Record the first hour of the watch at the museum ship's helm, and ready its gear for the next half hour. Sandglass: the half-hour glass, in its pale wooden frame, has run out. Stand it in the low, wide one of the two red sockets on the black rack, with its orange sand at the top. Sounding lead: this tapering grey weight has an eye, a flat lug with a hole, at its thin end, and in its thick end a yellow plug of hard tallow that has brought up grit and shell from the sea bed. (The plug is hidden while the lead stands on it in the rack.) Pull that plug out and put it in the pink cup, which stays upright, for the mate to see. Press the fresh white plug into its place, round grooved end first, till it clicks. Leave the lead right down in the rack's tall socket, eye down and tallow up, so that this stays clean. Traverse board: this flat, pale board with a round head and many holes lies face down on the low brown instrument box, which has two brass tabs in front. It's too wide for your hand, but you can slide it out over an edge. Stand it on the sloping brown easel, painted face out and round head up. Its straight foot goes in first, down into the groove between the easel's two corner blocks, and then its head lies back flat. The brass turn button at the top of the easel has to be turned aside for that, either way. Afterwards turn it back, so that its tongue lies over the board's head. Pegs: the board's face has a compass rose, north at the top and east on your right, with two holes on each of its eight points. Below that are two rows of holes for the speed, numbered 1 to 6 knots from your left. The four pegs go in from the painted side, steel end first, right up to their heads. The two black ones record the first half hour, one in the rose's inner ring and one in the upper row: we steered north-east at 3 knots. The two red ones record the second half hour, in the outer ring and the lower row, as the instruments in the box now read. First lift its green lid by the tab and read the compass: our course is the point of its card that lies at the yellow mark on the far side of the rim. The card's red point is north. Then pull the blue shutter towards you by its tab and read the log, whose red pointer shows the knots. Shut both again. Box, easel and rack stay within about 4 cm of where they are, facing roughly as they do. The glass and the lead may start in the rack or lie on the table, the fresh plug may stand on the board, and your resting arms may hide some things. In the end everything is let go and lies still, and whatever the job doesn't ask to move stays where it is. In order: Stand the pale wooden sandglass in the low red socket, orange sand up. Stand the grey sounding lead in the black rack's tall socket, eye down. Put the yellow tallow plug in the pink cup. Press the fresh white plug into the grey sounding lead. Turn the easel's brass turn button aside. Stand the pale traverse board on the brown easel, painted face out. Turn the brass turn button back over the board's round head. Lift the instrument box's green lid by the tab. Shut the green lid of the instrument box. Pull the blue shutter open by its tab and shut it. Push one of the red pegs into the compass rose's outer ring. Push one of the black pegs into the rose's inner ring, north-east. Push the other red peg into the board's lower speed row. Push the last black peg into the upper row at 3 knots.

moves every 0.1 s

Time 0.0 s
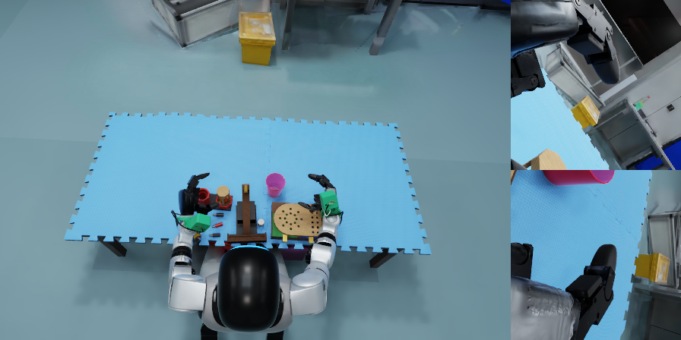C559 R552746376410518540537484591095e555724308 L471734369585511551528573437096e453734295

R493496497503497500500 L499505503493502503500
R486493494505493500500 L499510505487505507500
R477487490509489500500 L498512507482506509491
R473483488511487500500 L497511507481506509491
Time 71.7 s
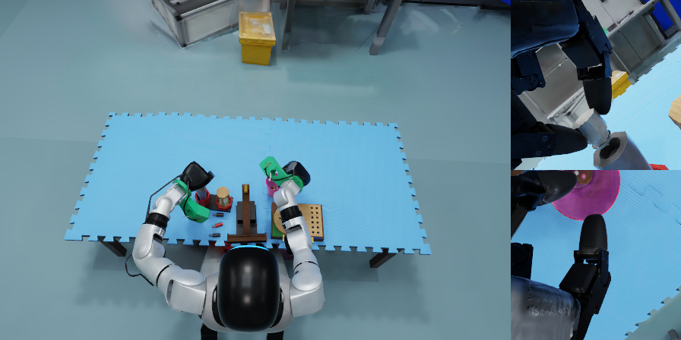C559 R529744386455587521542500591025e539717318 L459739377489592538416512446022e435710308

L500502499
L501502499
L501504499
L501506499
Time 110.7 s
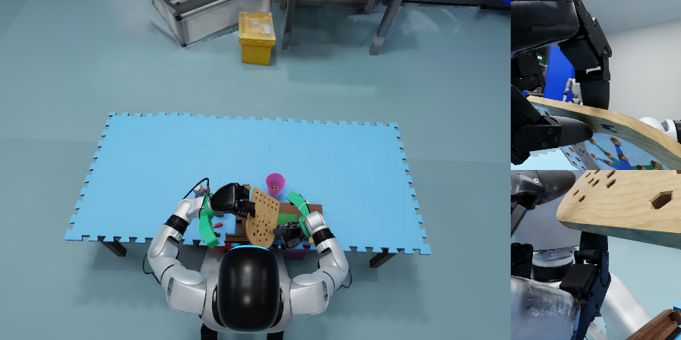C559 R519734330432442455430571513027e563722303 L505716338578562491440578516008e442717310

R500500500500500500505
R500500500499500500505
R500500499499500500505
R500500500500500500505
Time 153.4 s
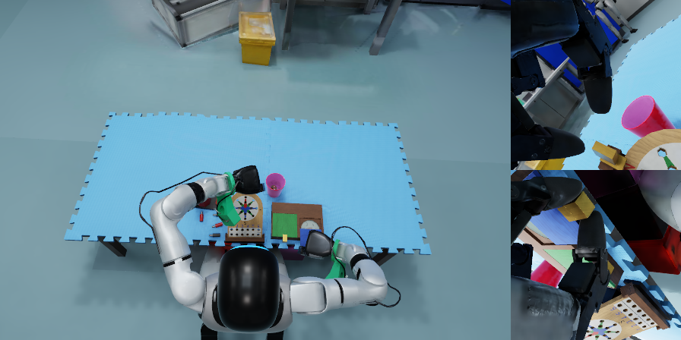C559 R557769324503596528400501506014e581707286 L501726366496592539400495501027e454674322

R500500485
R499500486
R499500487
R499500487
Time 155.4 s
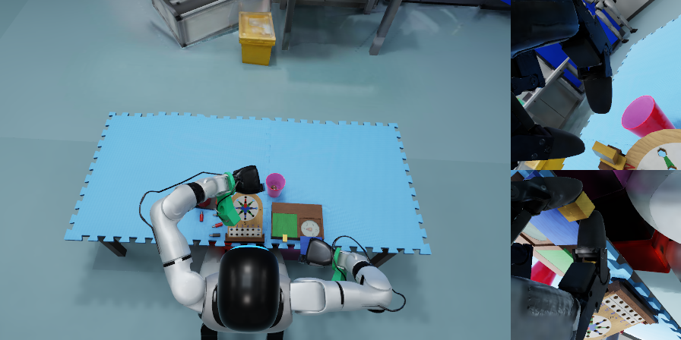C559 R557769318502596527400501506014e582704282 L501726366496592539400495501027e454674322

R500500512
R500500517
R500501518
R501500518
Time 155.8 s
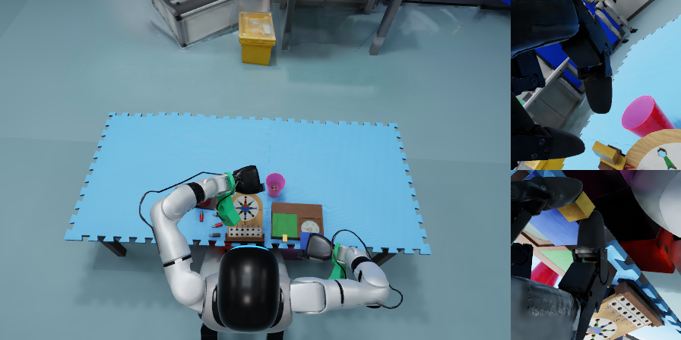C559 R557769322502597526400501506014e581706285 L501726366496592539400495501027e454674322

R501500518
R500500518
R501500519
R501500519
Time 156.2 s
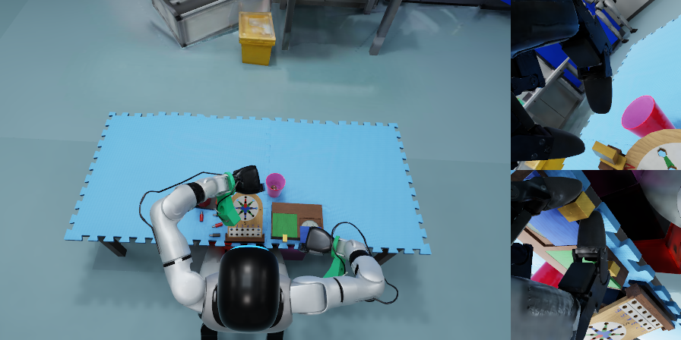C559 R557769328502597526400500506014e579708289 L501726366496592539400495501027e454674322

R501500518
R501500513
R501500511
R501500511
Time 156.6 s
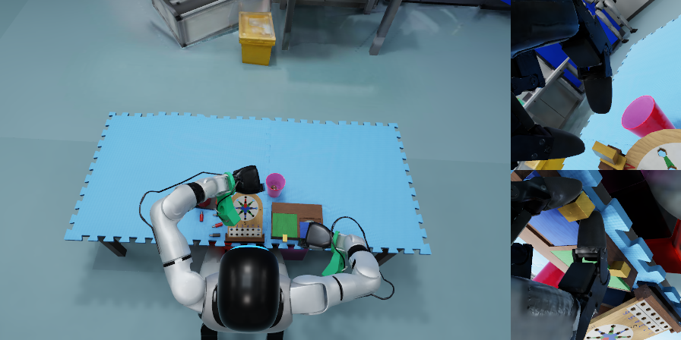C559 R557769331502597525400500506014e578709292 L501726366496592539400495501027e454674322

R501500512
R500500509
R500500509
R501500510
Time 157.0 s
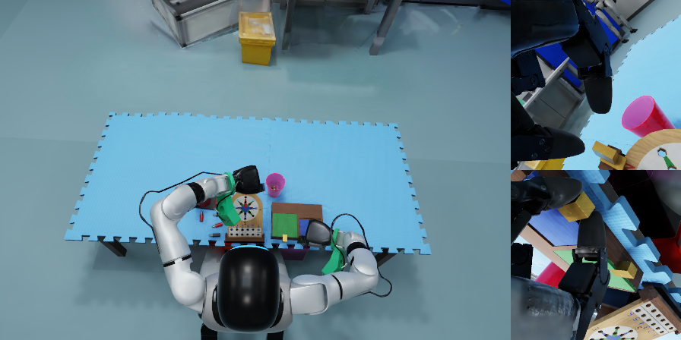C559 R557769334502597525400500506014e577710294 L501726366496592539400495501027e454674322

R501500511
R501500508
R500500505
R500500504
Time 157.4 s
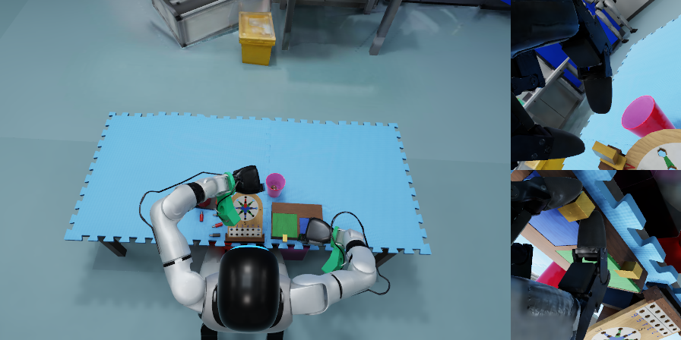C559 R557769335502597525400500506014e576710295 L501726366496592539400495501027e454674322

R500500504
R500500504
R500500504
R500500503
R500500503
R500500502
R500500502
R500500502
R500500502
hold
R500500502
R500500502
R500500502
R500500502
R500500502501500500528
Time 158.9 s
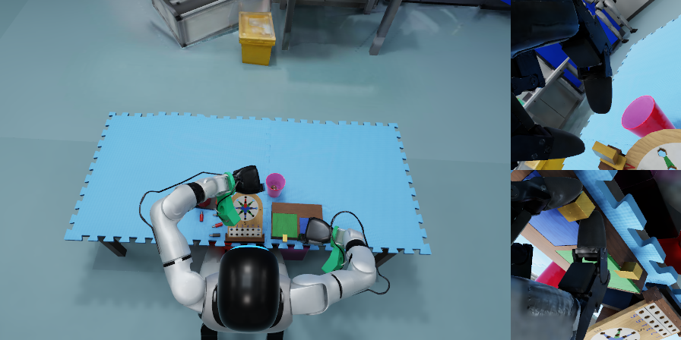C559 R557769336502597526400501506015e576710296 L501726366496592539400495501027e454674322

R499500502501500500528
R499500501501500500521
R499499502501500500514
R499499502501500501511
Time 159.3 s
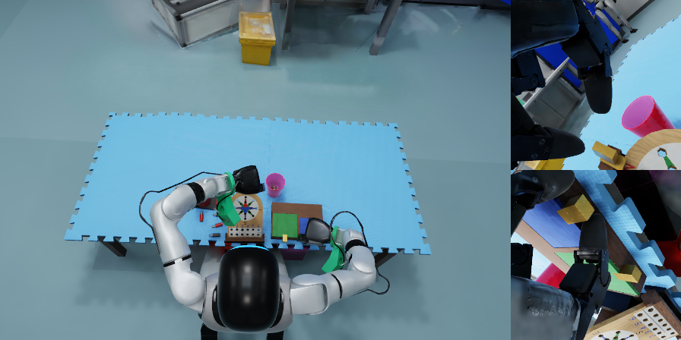C559 R558769335503597525400502505028e576710296 L501726366496592539400495501027e454674322

R499499502501500501509
R499498502501500501508
R499498502501500501507
R499498502501500501507
R499498503502500501507
R499498502502500501507
R499498502501500500507
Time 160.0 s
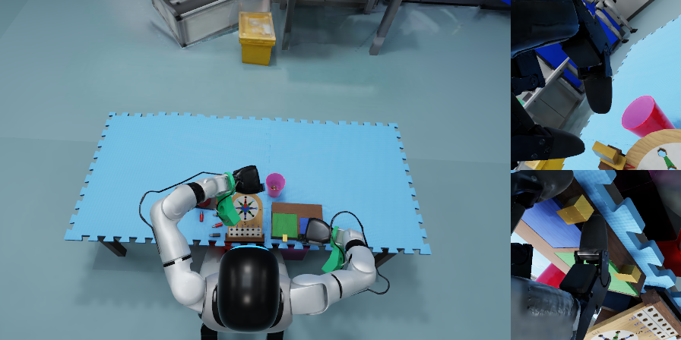C559 R558769335503597525400502505030e576710296 L501726366496592539400495501027e454674322

R499498502501500500507
R499499502501501501506
R500498502501501501506
R500498502501501501506
R499498502501501501506
R500498502501501501506
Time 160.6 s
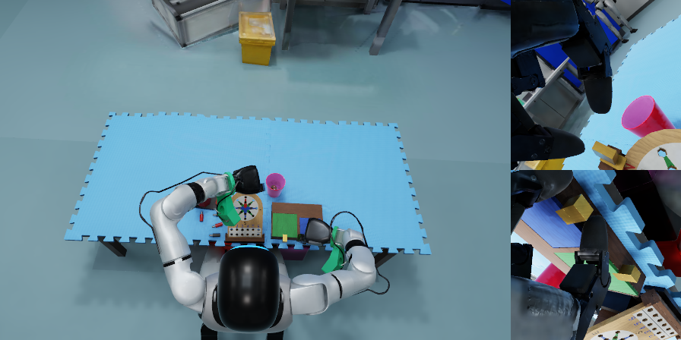C559 R558769335503597525400502505031e576710296 L501726366496592539400495501027e454674322

R500498502501500501506
R500499502501500500506
R500499502501500500505
R500489502501500500505 L486504497501501499500
R500480501501500500505 L472509494501502498500
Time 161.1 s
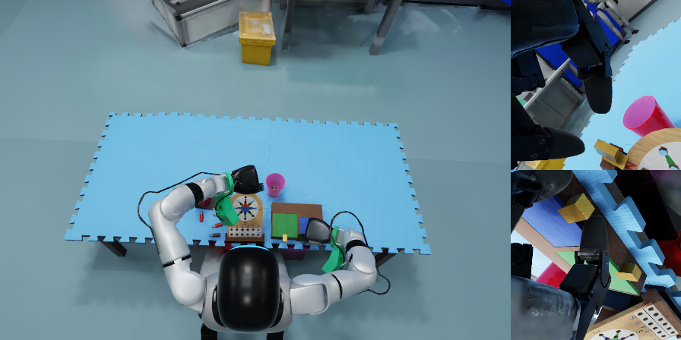C559 R558768336503597526400502506031e577709295 L498726366497592540400497501027e452674321

R499481501500500501505 L475510494
R498486499500500500505 L476516493501502499496
R499494490496499498505 L474521493502502498500
R500494488496499498505 L467523494503501498500
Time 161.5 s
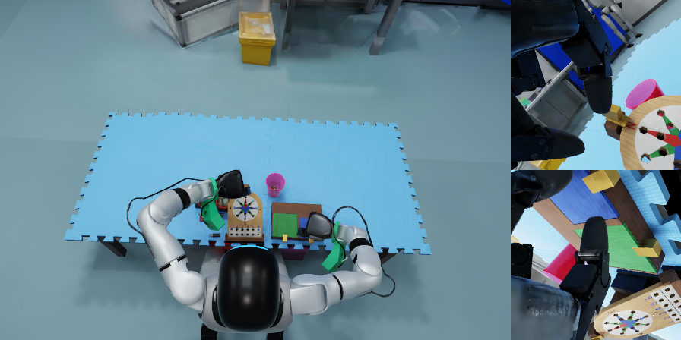C559 R557761338502595532400500507032e579706293 L488731364500591542400500501027e445677318

R498492487496499498505 L469525492504502498500
R496491485496499498505 L469526492504501498500
R495489485497500498505 L470527491504501498500
R497495488497500499505 L471528491505500499500
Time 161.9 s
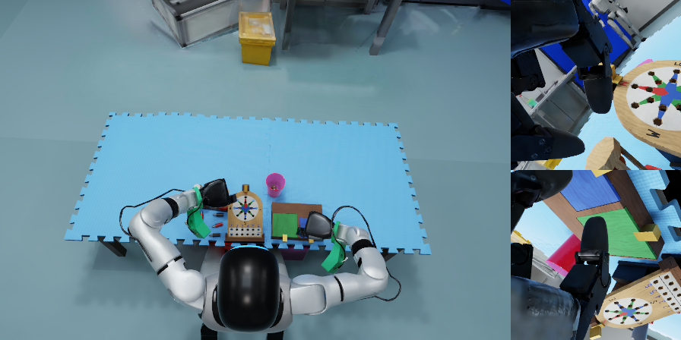C559 R555756337503594533400501507032e580702291 L477739362503589546400503501027e440682316

R499500490496499499505 L472530491506500500500
R501505491496499499505 L474529492506499500500
R502506491495499498505 L477530491506499501500
R502506491495499498505 L477532490506498501500
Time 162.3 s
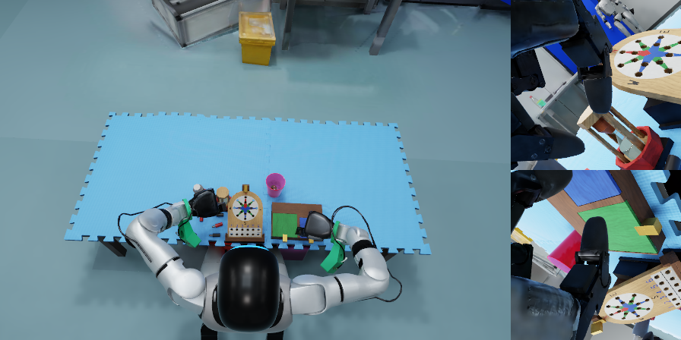C559 R555755337503594533400500507032e581702290 L470748360503586551400504500027e437688315

R502506491495499498505 L482528490505498502500e493523493
R502505492496499499505 L484528490506498502500e494524492
R502504494497499499505 L487525490507499501500
R502503496498500499505 L489522492506499501500
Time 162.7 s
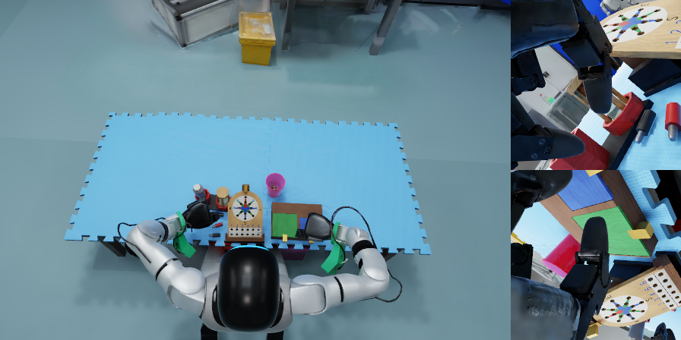C559 R555756335503595530400501506032e581702290 L462759356499582557400502495027e434697312

R502502498499500499505 L491518494505499501500
R501501499500500499505 L493517495504499501500
L493516494503499502500
L495512495
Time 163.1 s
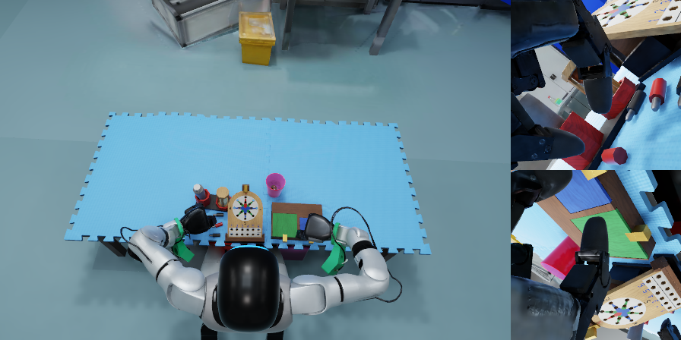C559 R555756335504596529400502506032e581702290 L459764355497579562400501494027e435702311

L496511497
L498511498
L498512498499500500500
L497512498
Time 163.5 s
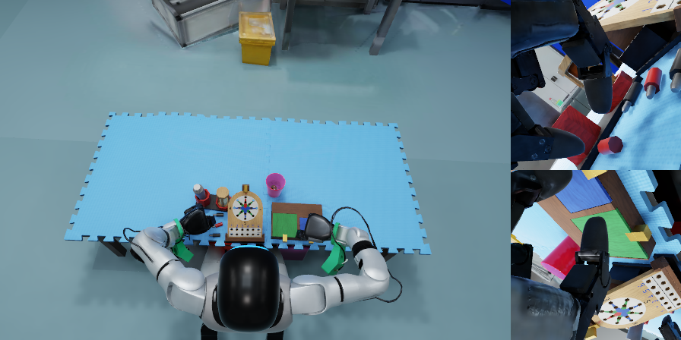C559 R555756335504596529400502506032e581702290 L459767356497578563400501494027e436704311

L497512498
L498510498499499500500
L498508497
L499506496
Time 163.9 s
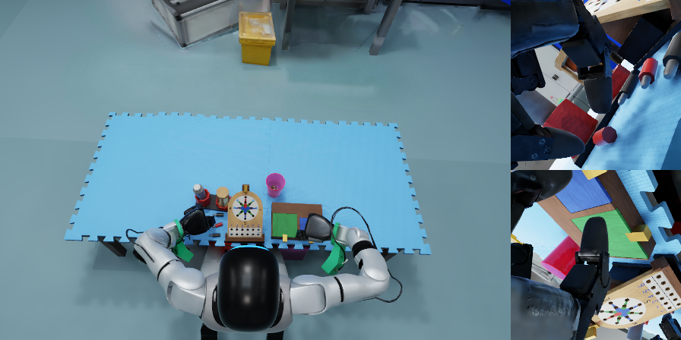C559 R555756335504595529400502506032e581702290 L458769357496577563400501493027e437707311

L500504496
L500504494
L501505494
L500504495
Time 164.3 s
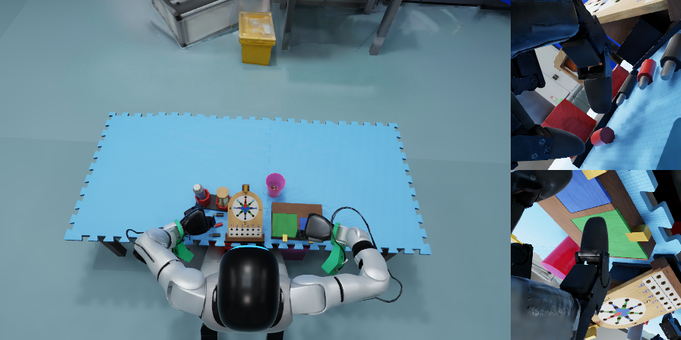C559 R555756335504595529400502506032e581702290 L458769356497578563400501493027e437707311

L499503497
L499502498
hold
hold
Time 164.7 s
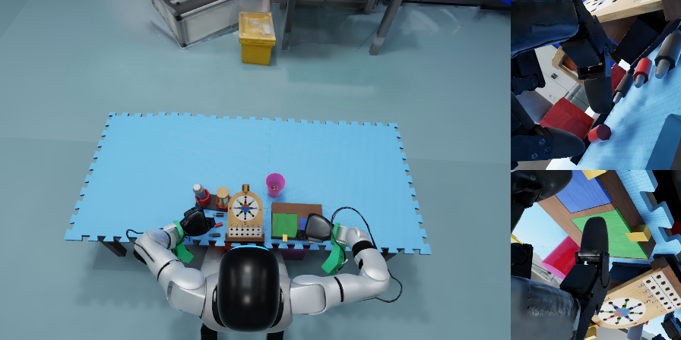C559 R555756335504595529400502506032e581702290 L458770356496578562400501493027e437707311

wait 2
L500502502
L500505504500502500500
L500506506
L499504505
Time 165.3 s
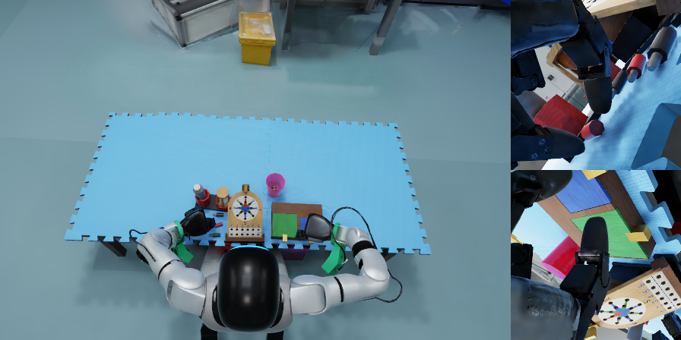C559 R555756335504595529400502506032e581702290 L458772356497578562400501495027e438709312

L499502505
L500501504
L500502505501501500500
L499502505
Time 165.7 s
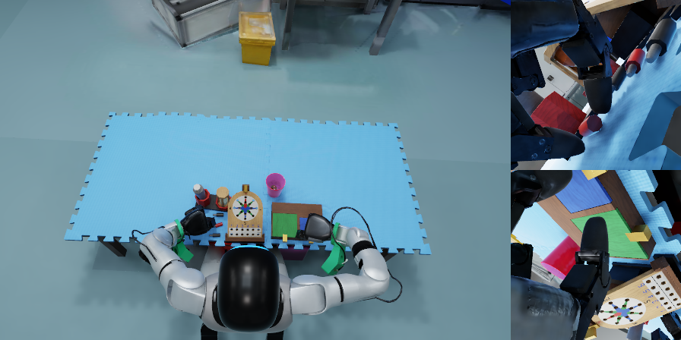C559 R555756335504595529400502506032e581702290 L458772357498578562400501496027e439711312

L499501504500501500474
L499500503500499500474
L499500501500499500483
L500499501500499500492
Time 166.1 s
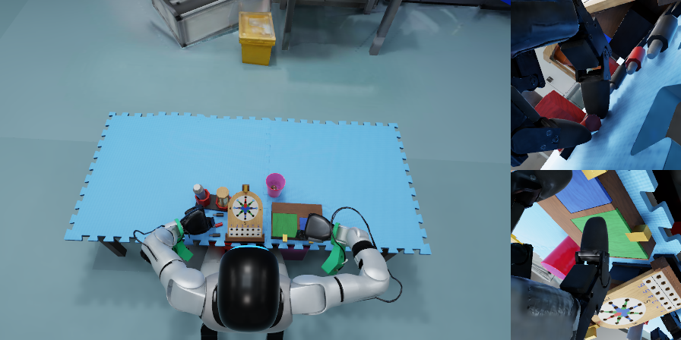C559 R555756335504595529400502506032e581702290 L458773358499578562400501497011e440711312

L500499501500500500492
L500500501500500500492
hold
hold
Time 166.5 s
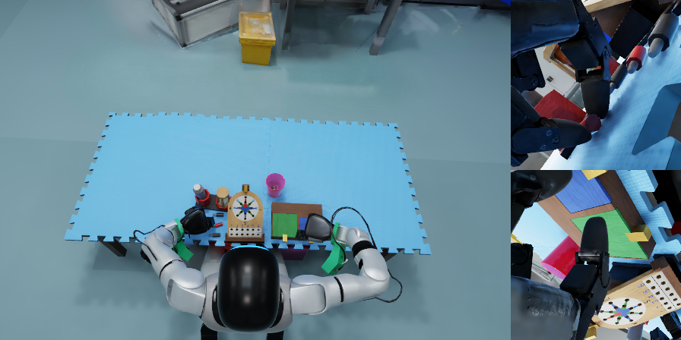C559 R555756335504595529400502506032e581702290 L458773358498578562400501496011e440711312

hold
hold
L501490499500499499492
L501480499500499498492
L505479494498496491492
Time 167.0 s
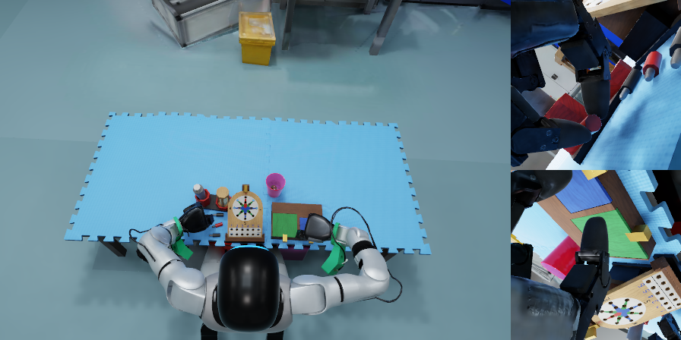C559 R555756335504595529400502506032e581702290 L458769359498578563400502494011e438708312

L511486489495494486492
L514490488494491481492
L514491490494490480492
L514492492493490479492
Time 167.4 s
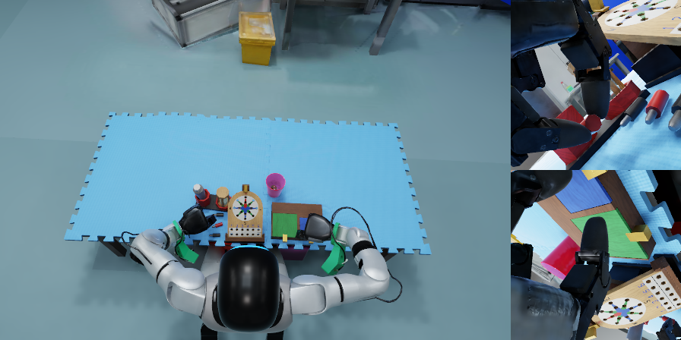C559 R555756335504595529400502506032e581702290 L461765355508582557404521483011e435706310

L514492494493490479492
L514492495492490479492
L514492496492490479492
L514492496492490479492
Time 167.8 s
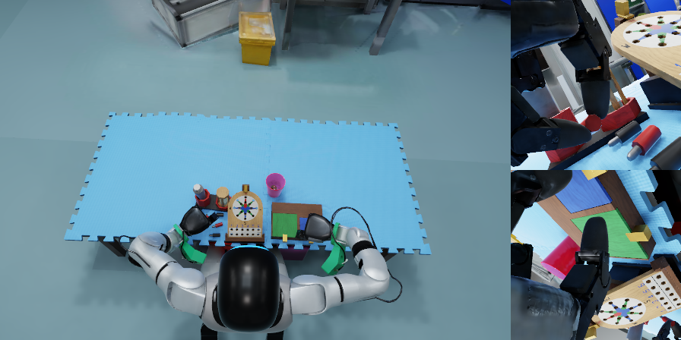C559 R555756335504595529400502506032e581702290 L465763353519584550412538470011e434706309

L514492496492490479492e495506491
L513491496492490479492e495506490
L513490497492491479492
L513488498491491479492
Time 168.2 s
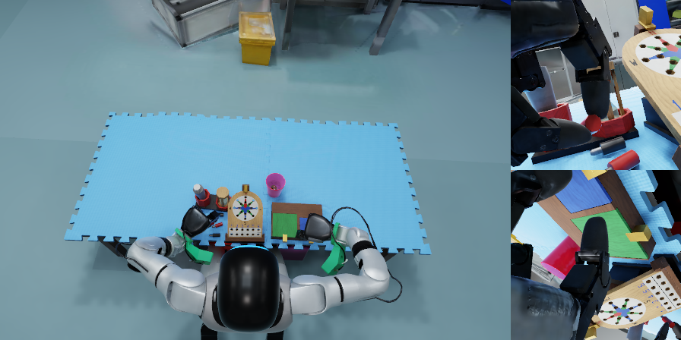C559 R555756335504595529400502506033e581702290 L469762351533583545428553455011e433708306

L512488496490491479492
L511483496492492478492
L512478496493492477492
L511472497495492477492
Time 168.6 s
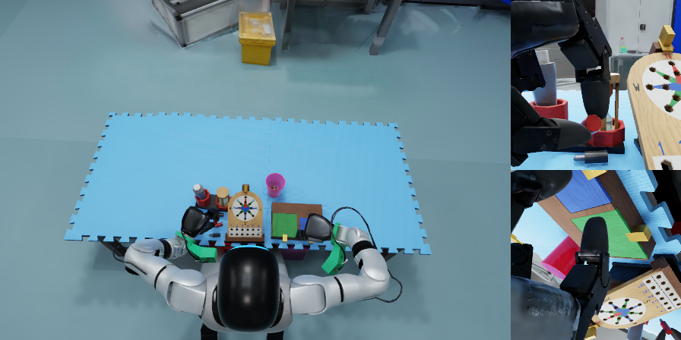C559 R555756335504595529400502506033e581702290 L472757350549578540450562440011e431708304

L512470497495492476492
L514470496495493476492
L516470496495494476492
L521472499494494476492e498505492
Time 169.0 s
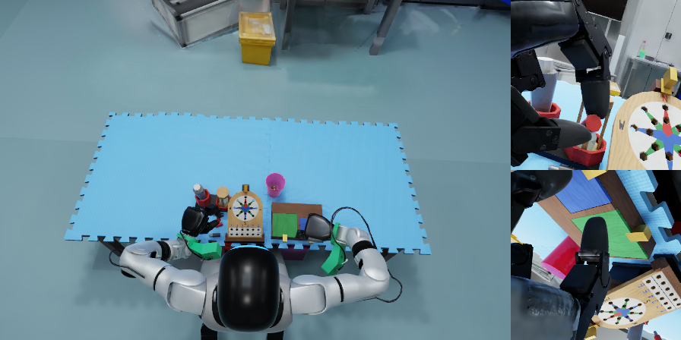C559 R555756335504595529400502506033e581702290 L476748349564566539473568431011e429706302

L526475502494494476492e501510495
L527481507495495479492
L525486510497496483492
L519492508497496487492
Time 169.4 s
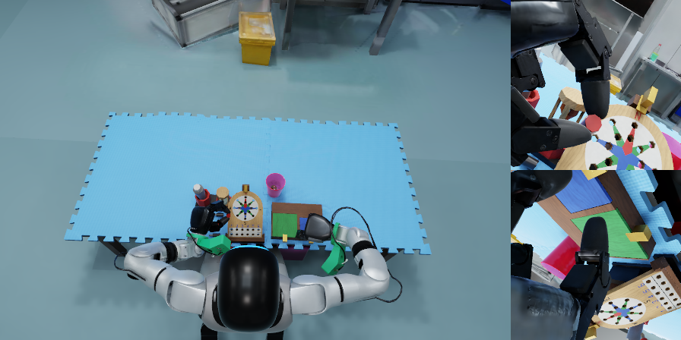C559 R555756335504595529400502506033e581702290 L484744350574554539491566426011e431710302

L514494507498497490492
L508495505500498494492
L505498505501499496492
L503499505501499497492
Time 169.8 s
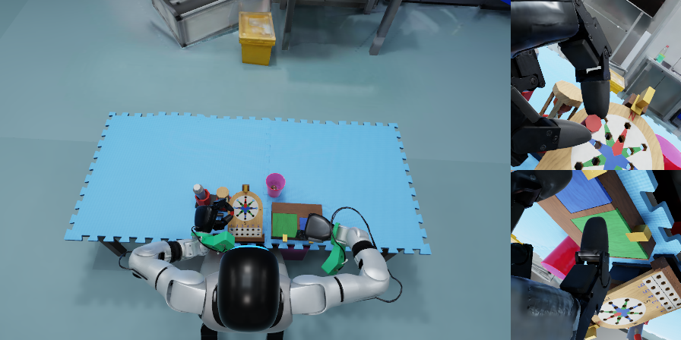C559 R555756335504595529400502506033e581702290 L486744352577550541499564424011e433713303

L504501505501500497492
L504501505
L504502505
L503500504
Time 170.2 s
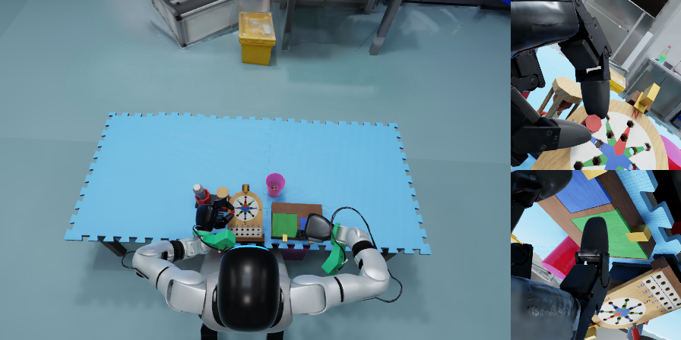C559 R555756335504595529400502506033e581702290 L487746354577549541500564423011e434714304

L503498502
L503496501e500505496
L504496500e500504496
L504494500
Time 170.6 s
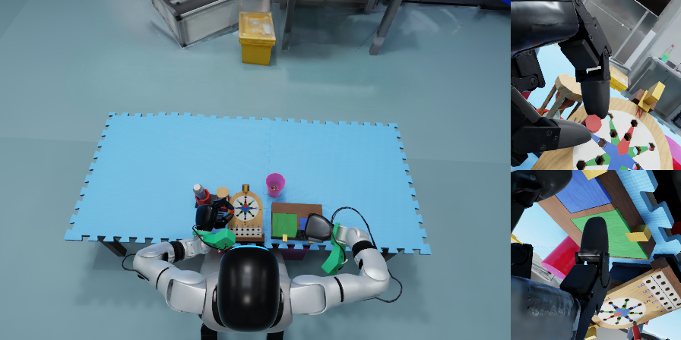C559 R555756335504595529400502506033e581702290 L487747355577549541501563423011e435715303

L504494500
L504494499
L503495500
L502497500
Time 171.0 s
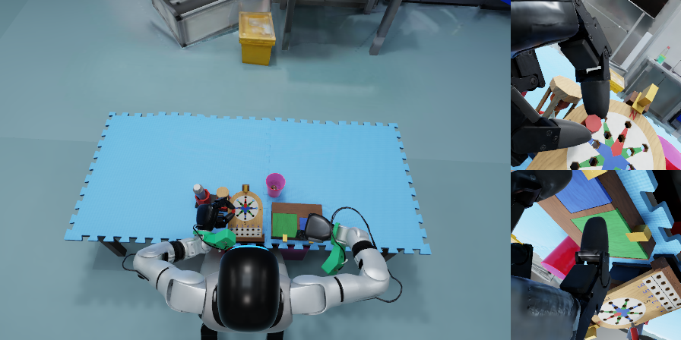C559 R555756335504595529400502506033e581702290 L487745355578548541500565424011e435715303

hold
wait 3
L501500499499500499492
L501500498499500498492
L500500498
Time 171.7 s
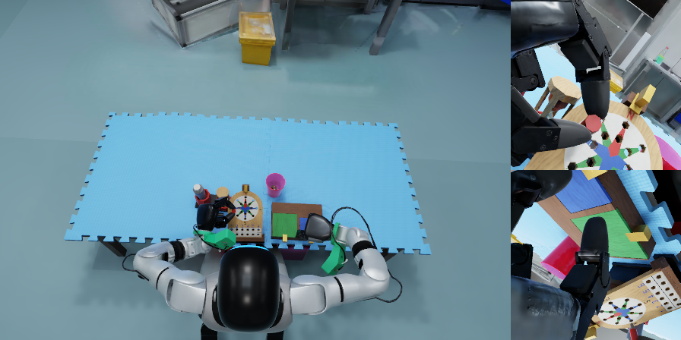C559 R555756335504595529400502506033e581702290 L488745354578547541500565424011e435716303

hold
L499501500
L499502501
L499503502
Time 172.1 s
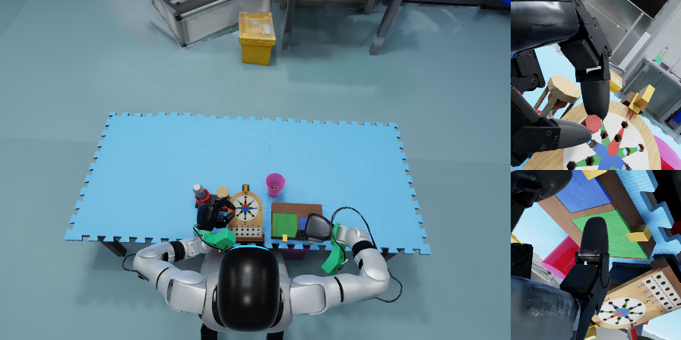C559 R555756335504595529400502506033e581702290 L488745354579547540501565424011e435716303

L499504502
L499504502
L499504502
L499504502
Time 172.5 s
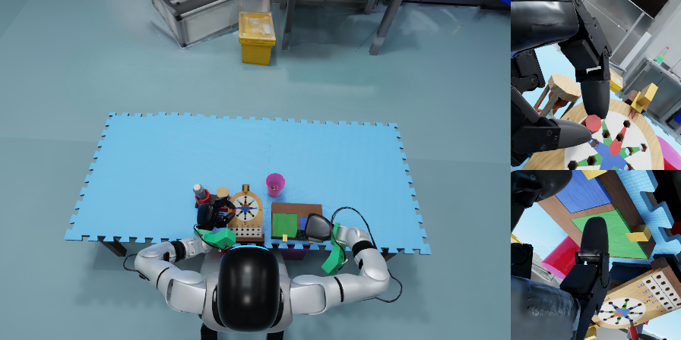C559 R555756335504595529400502506033e581702290 L488746355579546540501565424011e435716303

L499504502
L499505504
L499506505
L499507505
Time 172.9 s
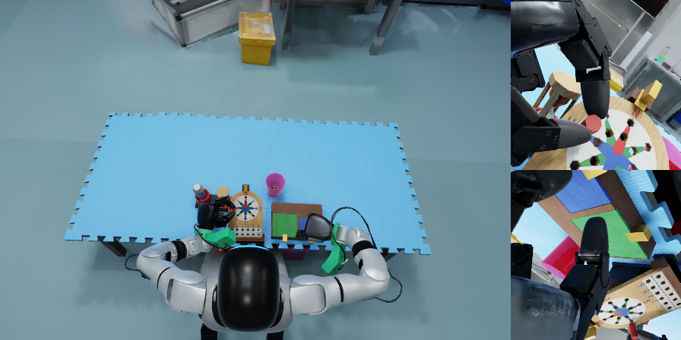C559 R555756335504595529400502506033e581702290 L488747356579546540501564424011e436717304

L499507505
L499505504
L499503502
hold
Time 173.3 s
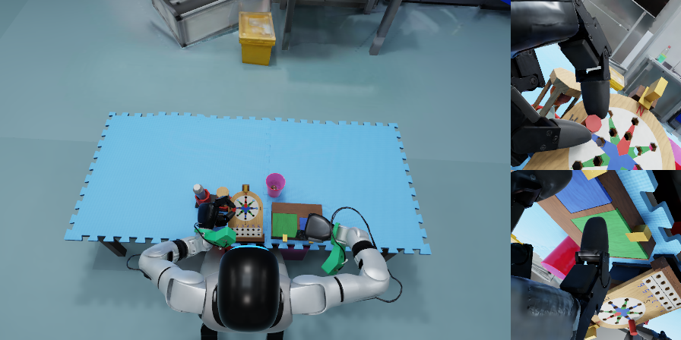C559 R555756335504595529400502506033e581702290 L488749357579546541502564423011e438718304

hold
hold
L499501500500500501518
L499501500500500500518
L500501500500500500515
